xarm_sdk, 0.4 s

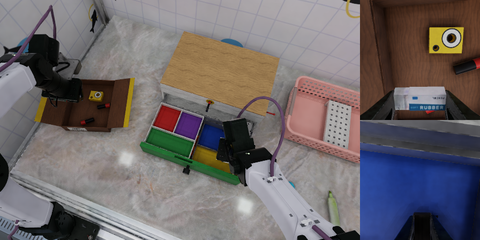R 394 -82 24, 41 7 -91, 16 -99 0, 14. L 359 449 95, 22 9 -97, 25 -97 -3, 42. Camera 144 0 753, 36 14 -92, 35 -94 0
right.set_servo_cartesian([393.5, -81.8, 24.4, -179.7, -24.5, 8.9])
right.set_gripper_position(126)
left.set_servo_cartesian([358.7, 449.0, 94.6, -178.0, -13.4, 14.1])
left.set_gripper_position(386)

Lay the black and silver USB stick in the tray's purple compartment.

right.set_servo_cartesian([397.5, -80.2, 55.7, -177.8, -28.4, 7.9])
right.set_gripper_position(0)
left.set_servo_cartesian([358.7, 448.9, 94.7, -178.0, -13.4, 14.1])
left.set_gripper_position(289)
